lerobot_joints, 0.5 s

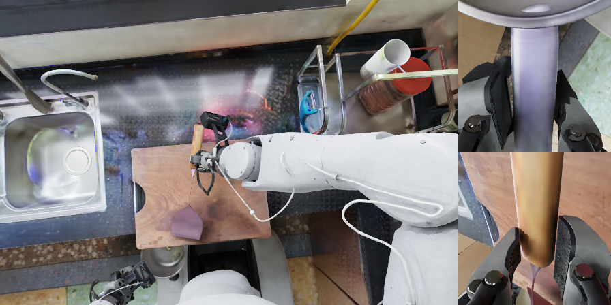R joints -155 82 121 -101 102 -1 -2, 366 36 111, 15 56 -81, -17 -80 -58, 25. L joints 95 -14 -13 -122 83 22 -32, 41 286 -29, 23 -12 -96, -90 -41 -17, 24. Camera 301 -33 889, 10 -3 -99, -11 -99 2
{"right_j1.pos": -154.9, "right_j2.pos": 82.0, "right_j3.pos": 121.2, "right_j4.pos": -101.2, "right_j5.pos": 102.5, "right_j6.pos": -1.2, "right_j7.pos": -2.3, "right_grip.pos": 21, "left_j1.pos": 94.8, "left_j2.pos": -14.4, "left_j3.pos": -13.0, "left_j4.pos": -121.7, "left_j5.pos": 82.9, "left_j6.pos": 22.1, "left_j7.pos": -31.8, "left_grip.pos": 20}

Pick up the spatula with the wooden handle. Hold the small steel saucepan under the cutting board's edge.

{"right_j1.pos": -153.6, "right_j2.pos": 67.1, "right_j3.pos": 114.0, "right_j4.pos": -106.1, "right_j5.pos": 99.1, "right_j6.pos": -3.8, "right_j7.pos": 1.3, "right_grip.pos": 0, "left_j1.pos": 94.8, "left_j2.pos": -14.4, "left_j3.pos": -13.0, "left_j4.pos": -121.7, "left_j5.pos": 82.9, "left_j6.pos": 22.1, "left_j7.pos": -31.8, "left_grip.pos": 0}
